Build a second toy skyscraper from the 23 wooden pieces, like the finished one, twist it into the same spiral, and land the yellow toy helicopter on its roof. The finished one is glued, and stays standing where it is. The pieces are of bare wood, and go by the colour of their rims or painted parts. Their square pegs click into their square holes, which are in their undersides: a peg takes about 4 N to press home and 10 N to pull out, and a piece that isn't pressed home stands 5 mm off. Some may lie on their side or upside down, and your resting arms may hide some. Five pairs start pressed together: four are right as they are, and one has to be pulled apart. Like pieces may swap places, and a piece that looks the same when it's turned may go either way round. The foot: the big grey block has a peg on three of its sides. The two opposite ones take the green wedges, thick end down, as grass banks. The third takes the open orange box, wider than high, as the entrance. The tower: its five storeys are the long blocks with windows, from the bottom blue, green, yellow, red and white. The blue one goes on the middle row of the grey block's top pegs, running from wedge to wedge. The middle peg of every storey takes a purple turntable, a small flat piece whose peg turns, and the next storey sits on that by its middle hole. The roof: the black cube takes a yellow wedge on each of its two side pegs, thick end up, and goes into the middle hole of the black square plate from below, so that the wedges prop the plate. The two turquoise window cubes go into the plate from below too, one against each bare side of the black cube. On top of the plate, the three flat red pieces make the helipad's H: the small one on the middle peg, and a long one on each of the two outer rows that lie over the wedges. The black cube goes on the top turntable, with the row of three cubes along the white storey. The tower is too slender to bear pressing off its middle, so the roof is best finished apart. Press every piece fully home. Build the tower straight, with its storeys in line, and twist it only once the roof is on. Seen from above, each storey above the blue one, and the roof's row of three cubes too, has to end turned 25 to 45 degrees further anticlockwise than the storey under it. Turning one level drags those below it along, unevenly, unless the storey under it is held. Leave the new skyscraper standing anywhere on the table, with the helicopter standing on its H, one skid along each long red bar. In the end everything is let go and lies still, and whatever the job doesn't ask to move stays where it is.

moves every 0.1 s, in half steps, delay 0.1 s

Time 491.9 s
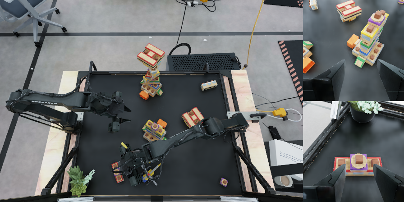C566 R459738261430565470461500592038 L473705322576565499499499400046

R485530494
R491518495
R495510497
R496504500
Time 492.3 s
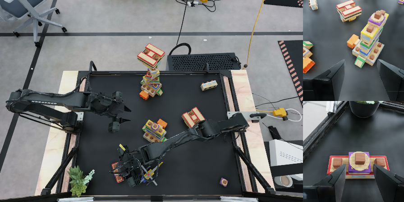C566 R457743261429564470461500592038 L473705322576565499499499400046

R498500499500500500462
R498496499500500500462
R500500496500500500470
R501500498500500500470
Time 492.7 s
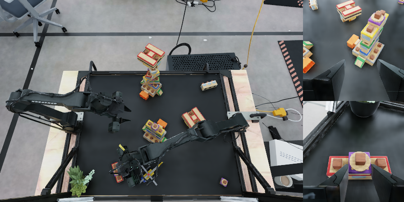C566 R456743261430564470461500592031 L473705322576565499499499400046

R500500500499500502470
R505488503
R512478502
R522456510
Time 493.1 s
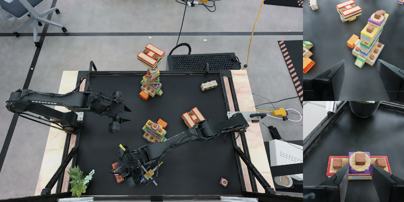C566 R457742261429564470461500592031 L473705322576565499499499400046

R528440511
R519456503
R505484503
hold
